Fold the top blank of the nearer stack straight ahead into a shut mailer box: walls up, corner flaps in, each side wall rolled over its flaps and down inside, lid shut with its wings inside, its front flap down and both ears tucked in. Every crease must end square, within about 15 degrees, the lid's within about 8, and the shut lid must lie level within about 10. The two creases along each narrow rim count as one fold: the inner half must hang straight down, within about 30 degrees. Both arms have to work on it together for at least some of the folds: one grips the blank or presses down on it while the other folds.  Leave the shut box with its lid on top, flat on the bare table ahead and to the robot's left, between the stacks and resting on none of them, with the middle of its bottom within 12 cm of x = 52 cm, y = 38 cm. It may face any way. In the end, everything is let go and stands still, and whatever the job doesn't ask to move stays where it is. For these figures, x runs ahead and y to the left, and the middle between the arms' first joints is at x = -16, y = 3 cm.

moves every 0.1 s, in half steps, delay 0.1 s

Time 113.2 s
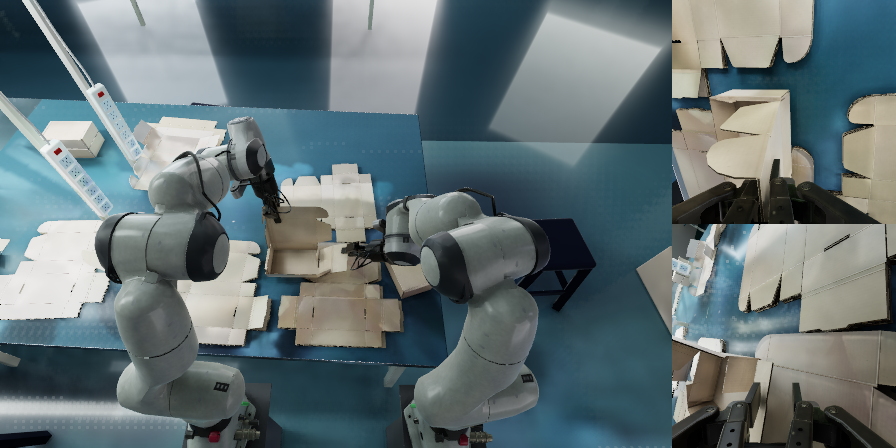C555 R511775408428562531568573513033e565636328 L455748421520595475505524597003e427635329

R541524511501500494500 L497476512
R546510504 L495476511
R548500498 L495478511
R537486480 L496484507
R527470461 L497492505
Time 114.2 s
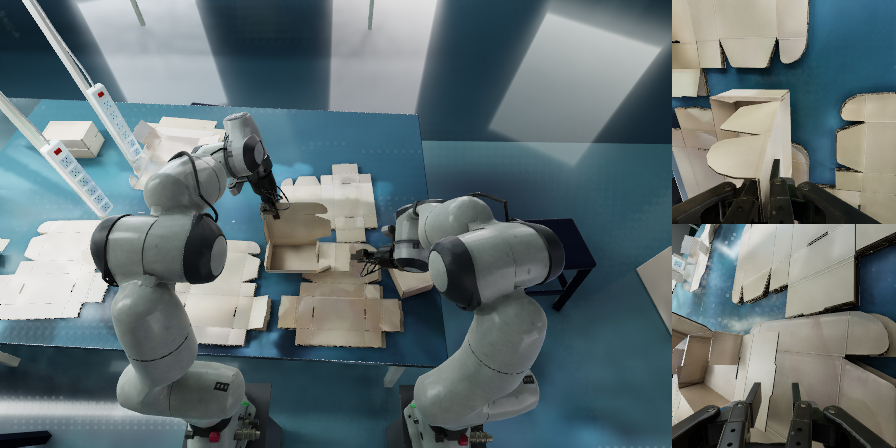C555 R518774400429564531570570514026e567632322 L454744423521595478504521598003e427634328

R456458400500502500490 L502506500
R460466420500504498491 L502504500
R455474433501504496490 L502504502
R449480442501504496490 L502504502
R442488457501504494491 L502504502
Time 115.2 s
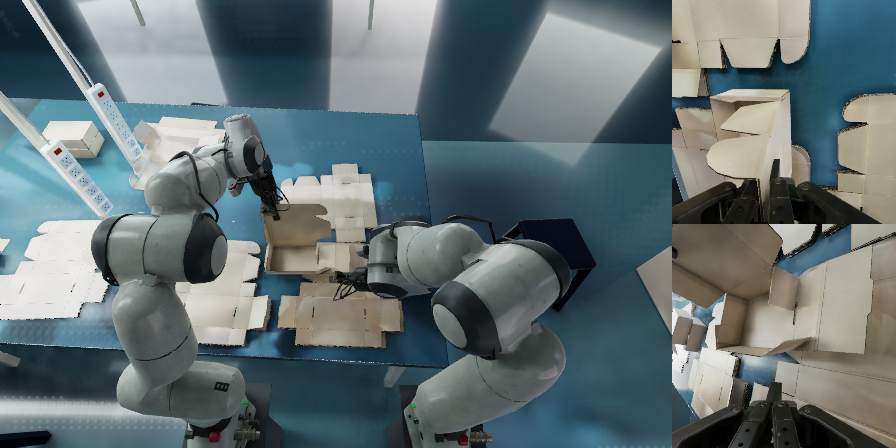C555 R497767378429564529569571514000e563626306 L454745422521595478504522597003e427635328

R465522511501506494500 L501498504
R471526510499504494500 L501498504
R477528509499504494500 L501498504
R479524510499504494500
R479522510499504494500
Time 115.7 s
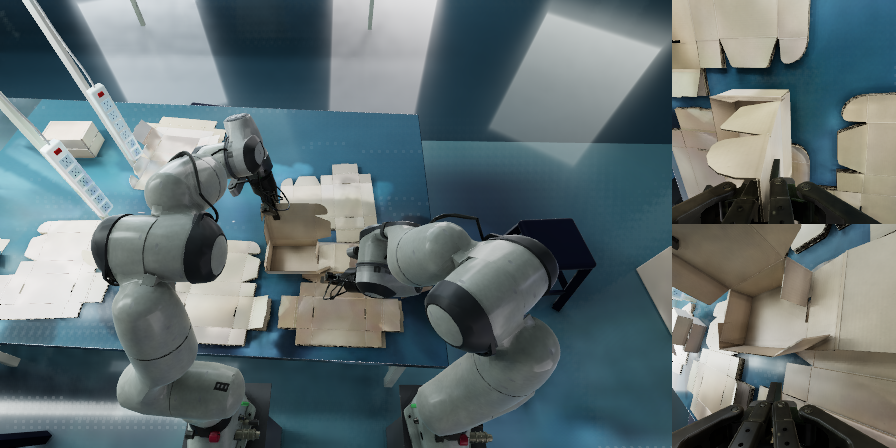C555 R491768378429564530570570514000e560627308 L454745422521595478504522598003e427635328

R480520508499504494500
R480520508499504494500
R486518507499504494500
R492516507499504494500
R496514507499504494500
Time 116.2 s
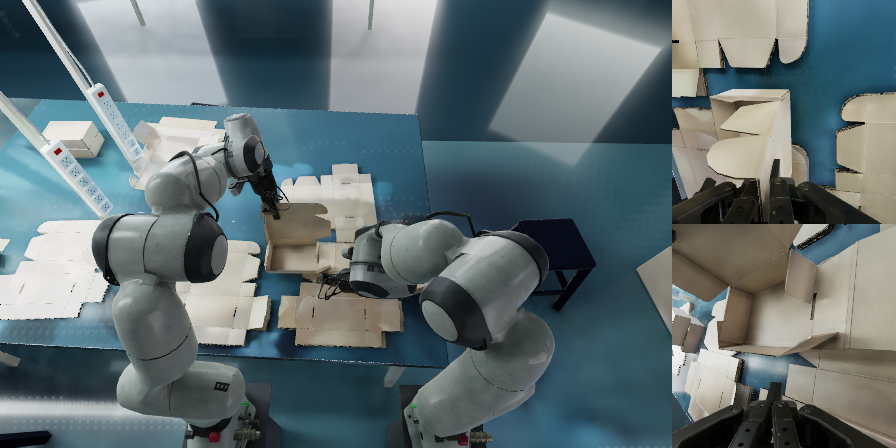C555 R487769379430565531570570514000e559628310 L454745423521595478504522598003e427635328

R499512506499504496500
R499510506499504496500
R499510506499504496500
R499510506
R497508503
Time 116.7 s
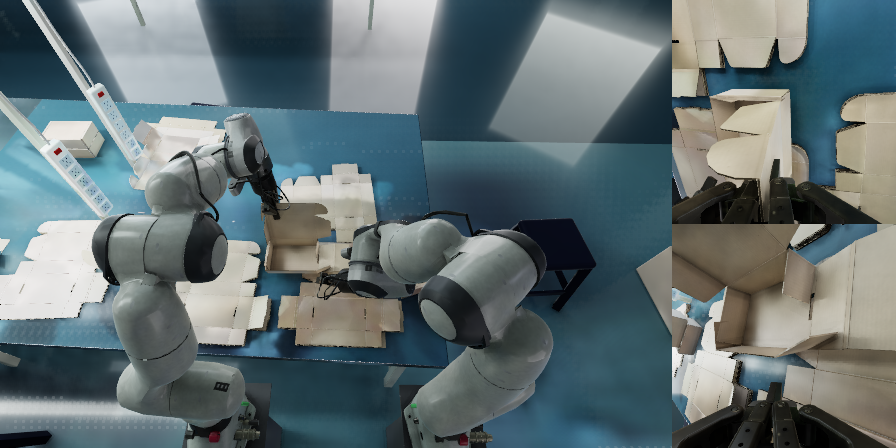C555 R487770379431566531571569513000e558628311 L454745423521595478504522598003e427635328

R500506502
hold
hold
R502496500
R502496502
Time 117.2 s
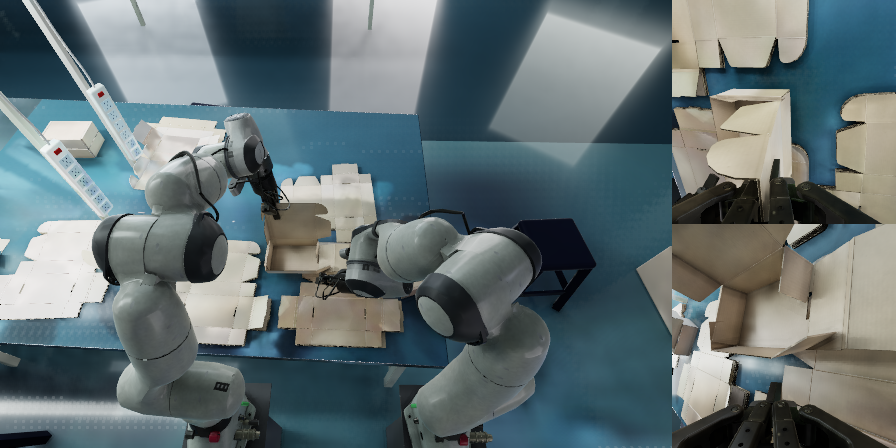C555 R487771379432566531572568512000e558629312 L454745423521595478504522597003e427635328

R502496502
R502496500
R502496500
R502496500
R502496500
R502496500
R502496500
R502496500
R502496500
R502496500
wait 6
R501502496
R501502496
R488506508501502496500
R475512519503502495500
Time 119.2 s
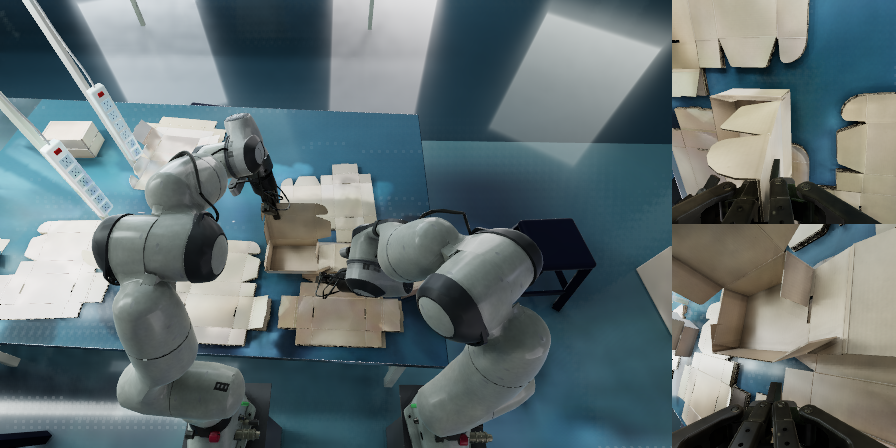C555 R487771380432566532572568512000e558629312 L454745423521595478504522597003e427635328

R468510532503502495500
R465510539
R471514541
R477520540
R483524531
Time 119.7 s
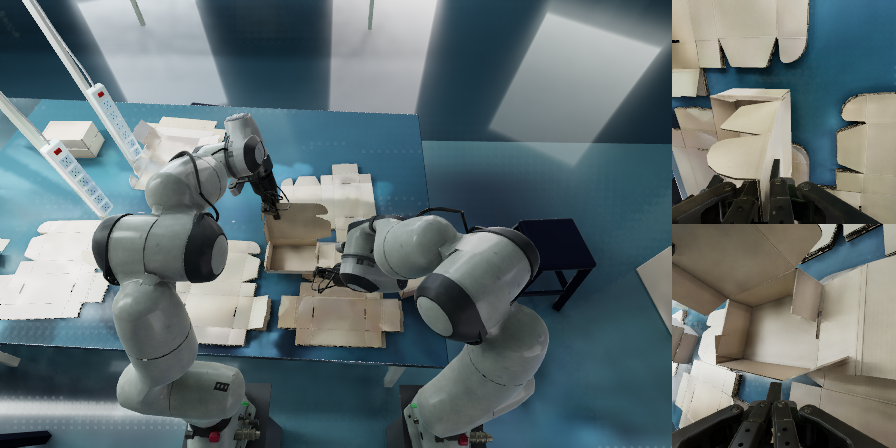C555 R484768385434566535573567514000e557629313 L454745423521595478504522597003e427635328

R489526524
R492526517
R493524513
R512526501496498501500
R530528492
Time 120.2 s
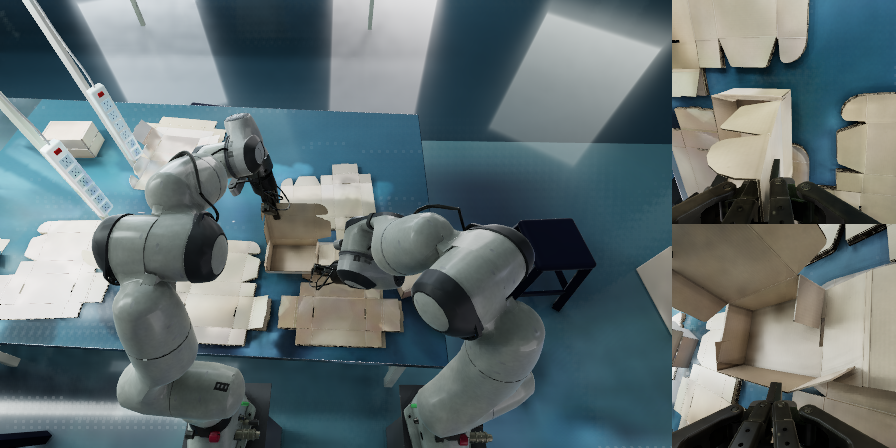C555 R483769387434566535574567513000e557630315 L454745423521595478504522597003e427635328

R555532494496496507500
R571532495497496512500
R561524513499496512500
R547516529499496512500
R512508539500494508500
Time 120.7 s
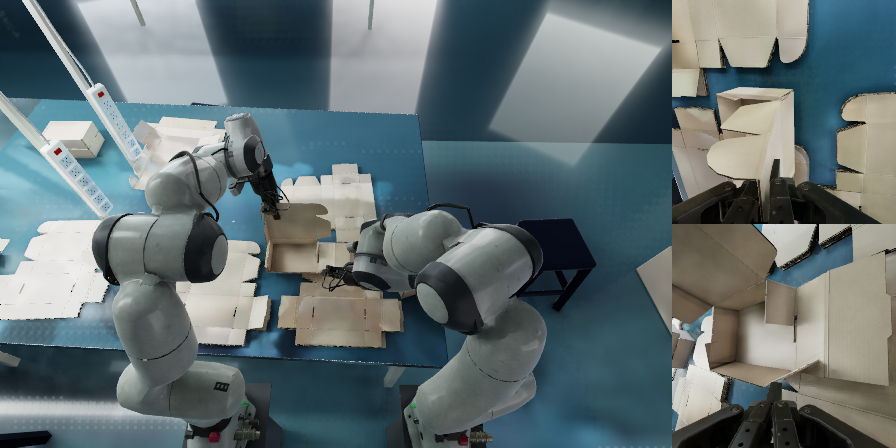C555 R493772388432565535572569512000e559630316 L454745423521595478504522597003e427635328

R487508542499494506500
R468512542497494503500
R458516544495494503500
R458522542495496503500
R461528538494496501500
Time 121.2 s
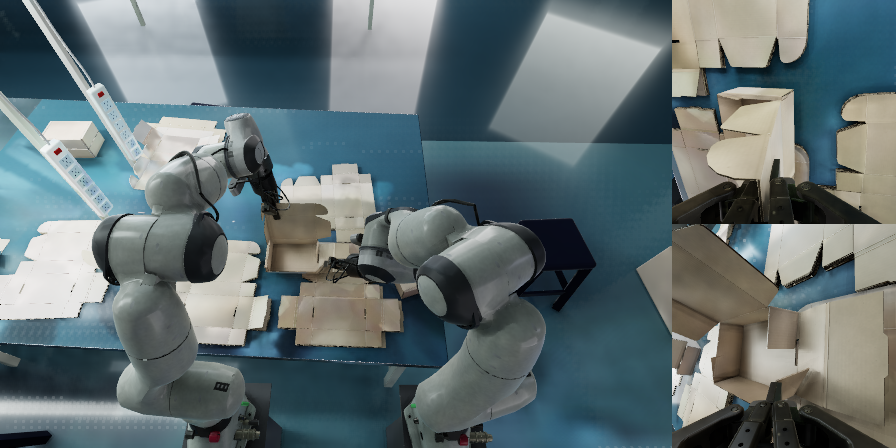C555 R493770395430561536569571515000e560631318 L454745423521595478504522597003e427635328

R467530530492496500500
R474530523492496498500
R481528514492496498500
R486528507495496497500
R515518505493498492500
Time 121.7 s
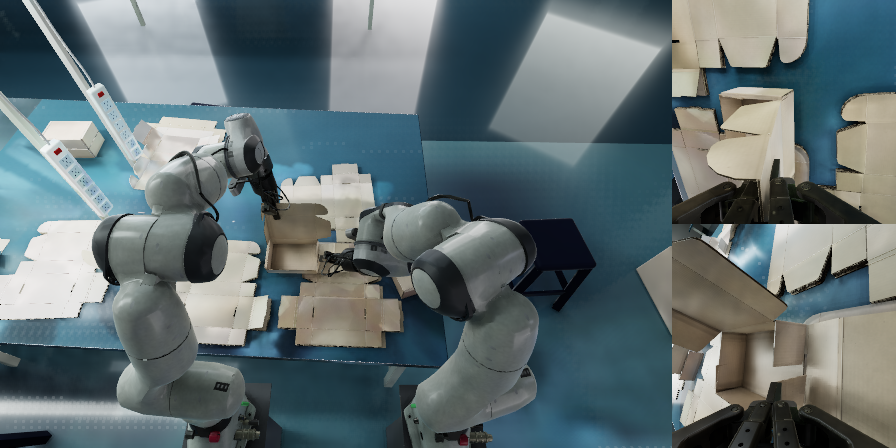C555 R489770399429561535568572515000e559633322 L454745423521595478504522597003e427635328

R542510505494498489500
R567502513493500486500
R586492519495502485500
R590486518495502485500
R593486516496504481514
